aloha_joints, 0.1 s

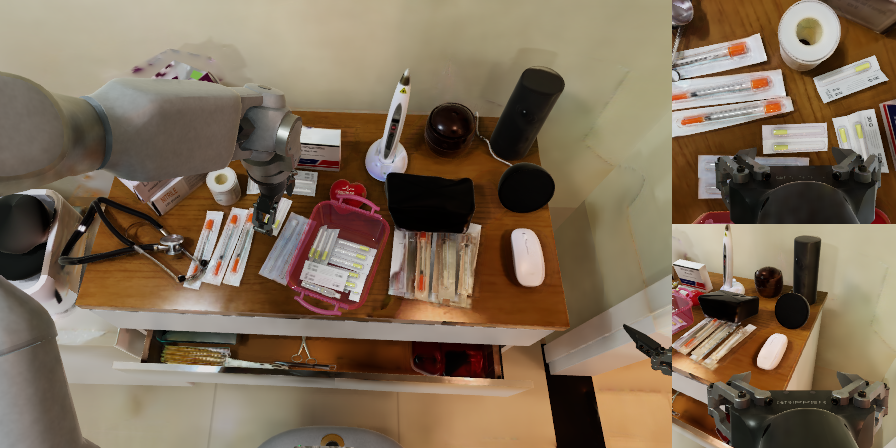R joints -144 48 110 121 55 -32 -49, 294 -463 165, 73 31 -60, 37 -93 -3, 102. L joints 128 75 -60 -87 122 -17 -46, 514 112 17, 3 1 -100, 94 -34 3, 91. Camera 91 -9 852, 44 1 -90, 3 -100 0
[2.230, 1.317, -1.050, -1.514, 2.137, -0.291, -0.795, 0.90, -2.508, 0.835, 1.921, 2.113, 0.952, -0.558, -0.858, 1.00]

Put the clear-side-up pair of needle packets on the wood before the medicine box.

[2.231, 1.317, -1.051, -1.514, 2.137, -0.291, -0.796, 0.89, -2.508, 0.835, 1.921, 2.113, 0.952, -0.558, -0.858, 1.00]
